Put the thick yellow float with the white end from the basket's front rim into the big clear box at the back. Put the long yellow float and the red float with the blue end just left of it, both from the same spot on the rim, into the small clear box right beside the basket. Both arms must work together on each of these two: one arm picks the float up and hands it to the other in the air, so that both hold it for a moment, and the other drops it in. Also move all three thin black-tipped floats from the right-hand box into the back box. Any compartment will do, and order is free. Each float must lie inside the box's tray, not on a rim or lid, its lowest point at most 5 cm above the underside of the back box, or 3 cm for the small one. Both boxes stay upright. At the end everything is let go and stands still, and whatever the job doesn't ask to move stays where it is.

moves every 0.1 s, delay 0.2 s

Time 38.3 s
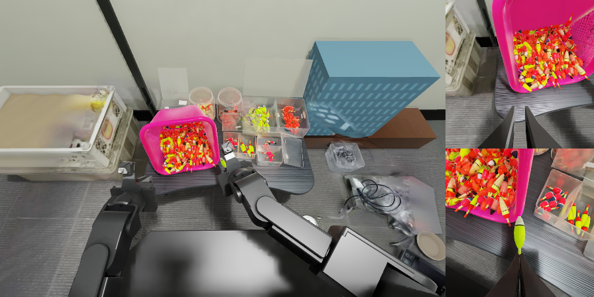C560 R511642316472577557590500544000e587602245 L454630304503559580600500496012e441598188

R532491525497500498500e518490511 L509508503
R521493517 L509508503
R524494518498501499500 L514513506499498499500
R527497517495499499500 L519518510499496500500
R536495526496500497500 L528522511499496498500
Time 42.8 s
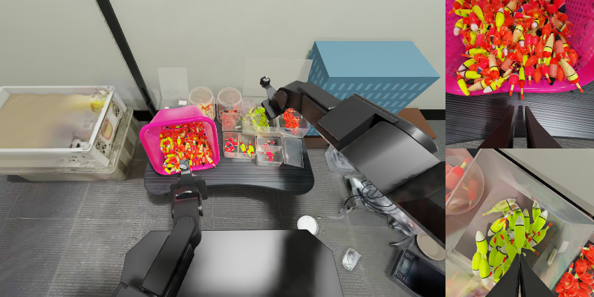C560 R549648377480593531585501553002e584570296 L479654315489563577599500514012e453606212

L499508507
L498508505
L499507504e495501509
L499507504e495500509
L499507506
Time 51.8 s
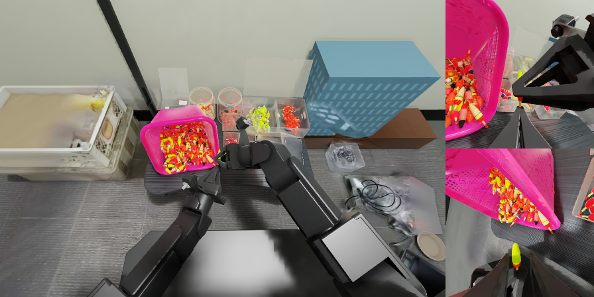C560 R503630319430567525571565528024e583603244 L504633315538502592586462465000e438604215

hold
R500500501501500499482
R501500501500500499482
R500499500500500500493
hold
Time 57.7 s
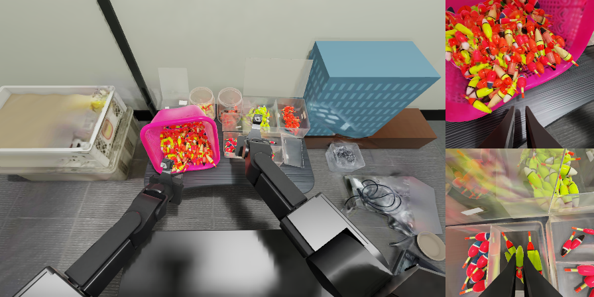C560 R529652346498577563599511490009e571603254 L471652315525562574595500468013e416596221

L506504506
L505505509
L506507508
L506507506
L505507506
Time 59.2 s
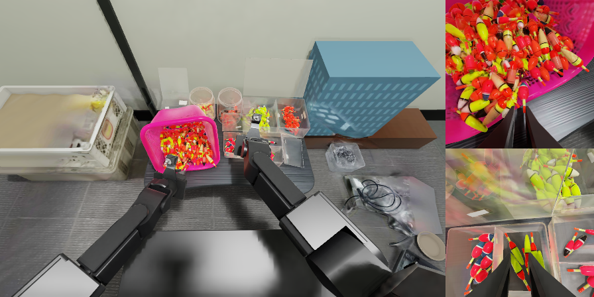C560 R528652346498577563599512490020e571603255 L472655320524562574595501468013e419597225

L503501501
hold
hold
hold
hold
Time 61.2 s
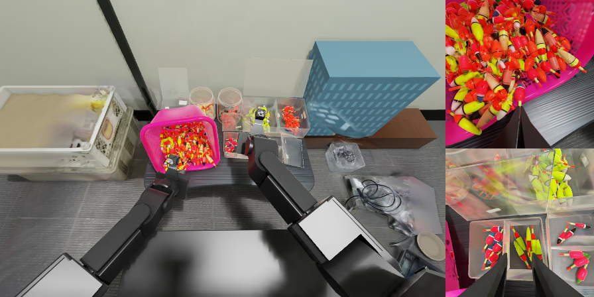C560 R527642341490579560598518492028e576603252 L473656320525562574595500468000e420598225

R490480479495493515500 L503492491500498500500
R492480479495494515500 L504488489501496500500
R490481478494493515500 L511484490505492498500
R490482479494493515500 L517481494507488497500
R490482480494494515500 L522481495508486496500
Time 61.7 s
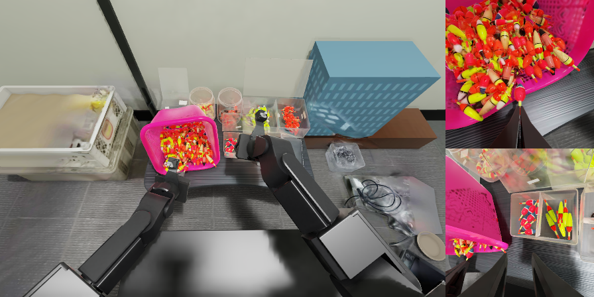C560 R518633329460579546590543504028e582603246 L474652316520561577596502473000e422598221

R491483479494494514500 L521480497509484497500
R489489483494494513500 L519483496508484496500
R489494488495495512500 L521484496508486495500
R491501495496497508500 L519487497509492494500
R493507497496499504500 L518491499509498492500
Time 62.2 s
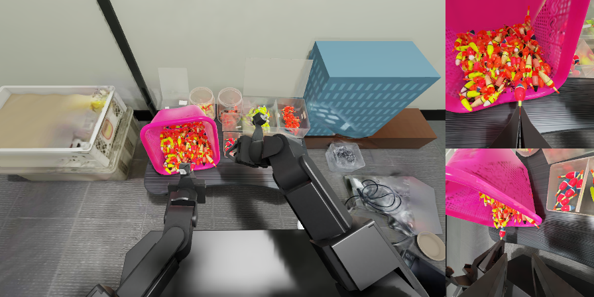C560 R511625320435570530575566509028e583604241 L483643314500547588600501499000e438604213

R495508498497500502500 L514496499507504490500
R496503499 L514497500508509489500
R496500499 L510497501509510490500
R496500499 L506501501508509491500
R496500499 L506502502507509492500
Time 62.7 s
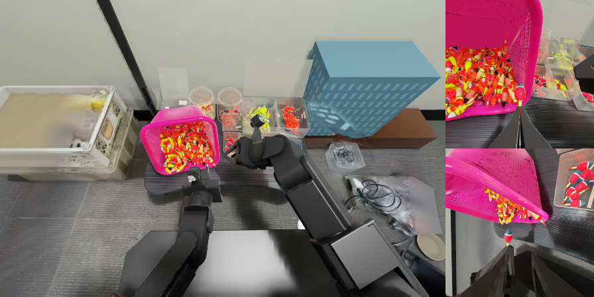C560 R510626319431568526572569509028e583604241 L495635314512528595598481493000e445605210

R496500499 L506502503507508492500
R496500499 L502502504505506495500
R498501499 L501503506504505497500
L501501505504504496500
L501502505503504497500
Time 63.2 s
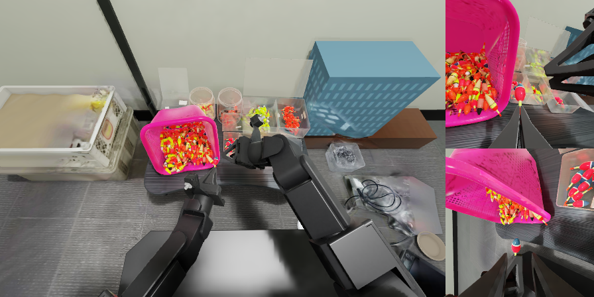C560 R509626319431567526571570509028e583604241 L501634313529513595592468476000e440604211

L502502504504504497500
L500502505502503498500
L500504505501503499500
L501501504503504498500
L499503504
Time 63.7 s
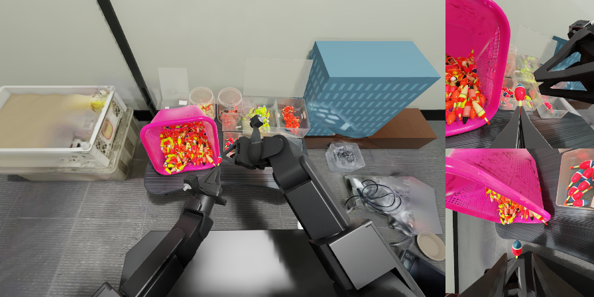C560 R509626319431567526571570508028e582604241 L504632314536504593587463468000e439604214

L495504505
L495504504
L496503504
L496503504
L496503504
L496502503
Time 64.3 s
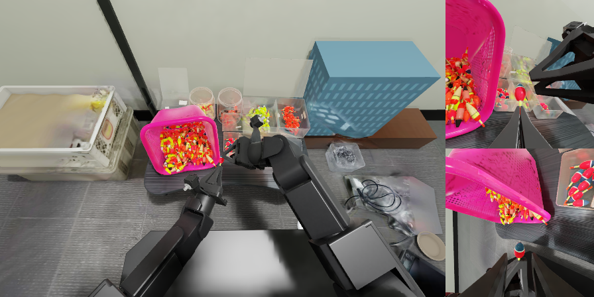C560 R509626319431567526571570508028e582604241 L505632314538501592586462465000e438604215

L498501502
hold
hold
hold
hold
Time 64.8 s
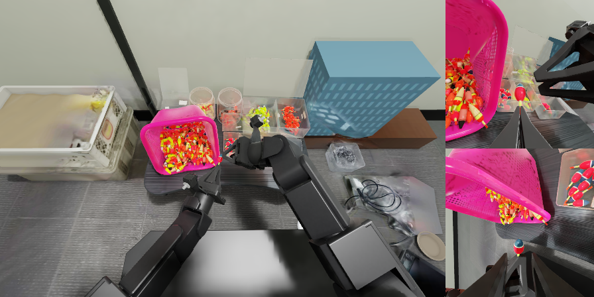C560 R509626319431567526571570508028e582604241 L504633315538502592586462465000e437604216

hold
R498502500499501501500
R496504500
R492507500498502501500
R492508501497502501500
R492507500
R494506501
R494505502
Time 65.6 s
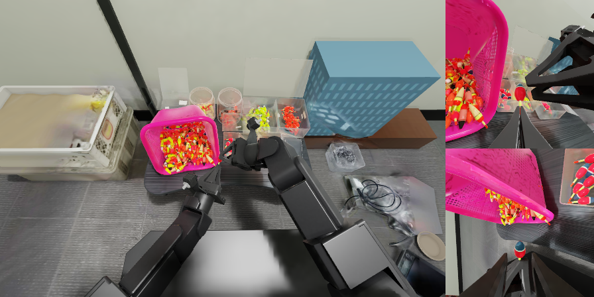C560 R506628319430567525570571505028e580605241 L504633315538502592586462465000e437604216

R493505502500501500500
R495503502
R495502502
R496502503
R496502502
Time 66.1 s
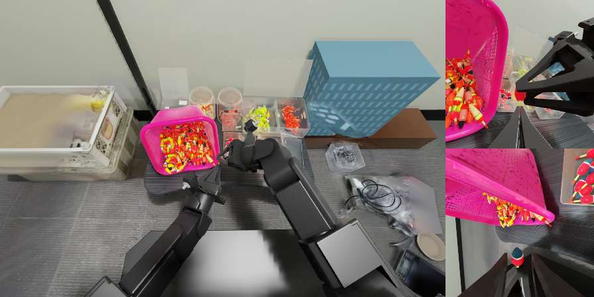C560 R504631319430567526569572502028e578605241 L504633315538501592586462465000e437604216

R497500501
R498499500
R498498500
R498498501
R498498501
R498498500
R499498501
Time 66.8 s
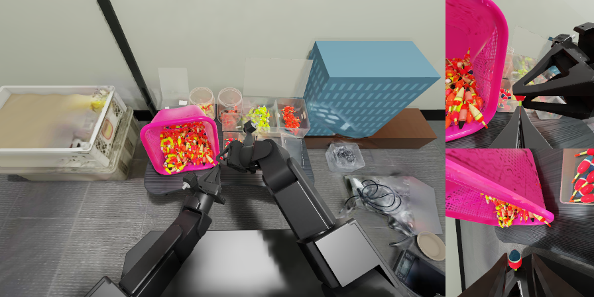C560 R504632319430567526570572502028e577605241 L504633315538501592586462465000e437604216

R500498502
R500499502
hold
hold
R500500500500500500481
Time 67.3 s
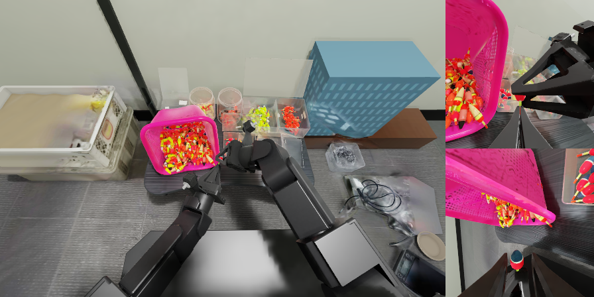C560 R503632319430567526570572502028e577605241 L504633315538501592586462465000e437604216

R500500500500500500481
R500500500500500500491
hold
hold
hold
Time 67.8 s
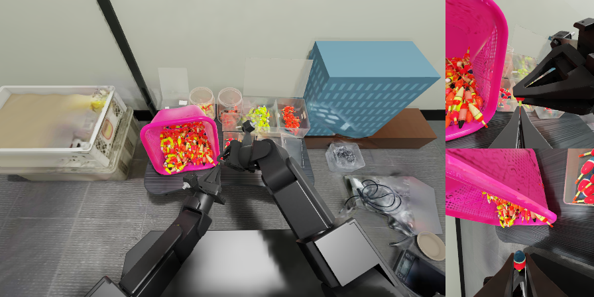C560 R503632319430567526569572503012e577605241 L504633315539502592586462465000e437604216

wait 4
L500500500500500499514
L500500500500500500513
L500501500500500500510
hold
hold
hold
L498501496
L497501492
R504502503501501498500 L490500485499499502500
R507503506502502495500 L483501479498497504500
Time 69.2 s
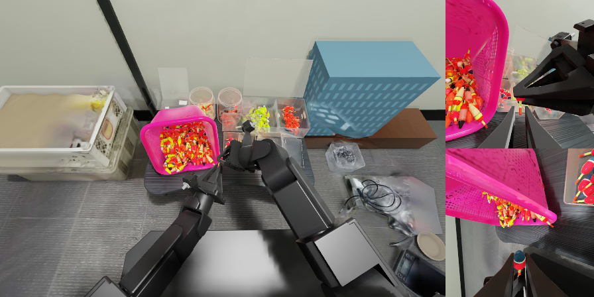C560 R503631319430567526569572503012e577605241 L504633315538501592586462465012e437604216

R513505512504504491500 L475499477497495507500
R517506517506505488500 L469497482496493508500
R520508518507505486500 L465491488496491509500
R523511518507506485500 L464490489496491511500
R526514518506506484500 L467490488496492510500
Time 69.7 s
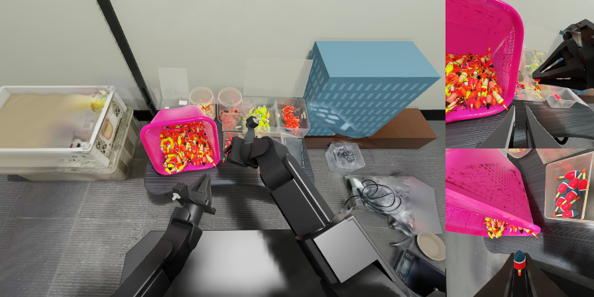C560 R508633325442573536579562502012e577605243 L493634308530511595592470474012e433601207

R527514518506506483500 L468491489497492509500
R527513519506506483500 L476492491498494507500
R526513518506506484500 L484494493498496504500
R527515518506506484500 L492496495
R526516517505506484500 L495497496
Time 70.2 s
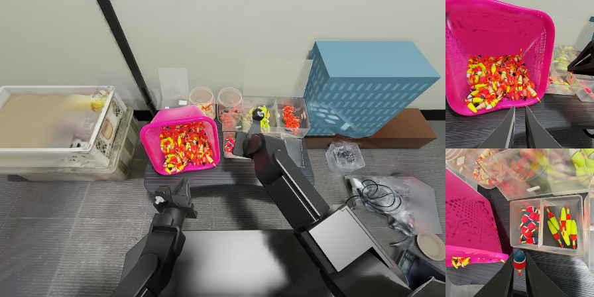C560 R519637336468579552592538498012e577604248 L479632304514521597598485489012e429598199

R521520515504505486500 L497498496
R513522511503504490500 L497499496
R507519505500503493500 L497499497
R498516501499501497500 L497499497
R495512503501500498500 L498499498
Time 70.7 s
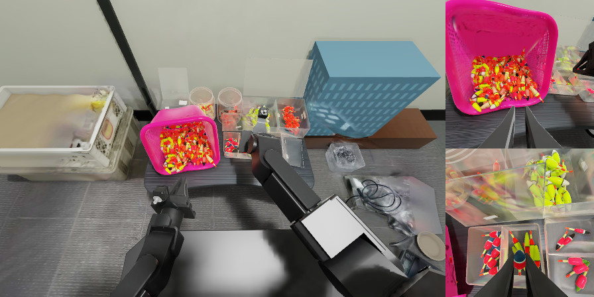C560 R530644344492578562598517491012e576602253 L478631304513522597598485490012e429597199

R498513502
R499513501499500498500
R498510501
R497507501500500499500
R497507501
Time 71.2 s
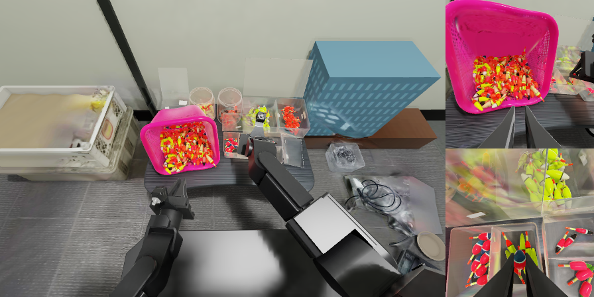C560 R530649345496578563599513489012e574603254 L478631303513522597598486490012e428597198

R497508501500500499500
R498508501
R497505500
R498503500
R498501501
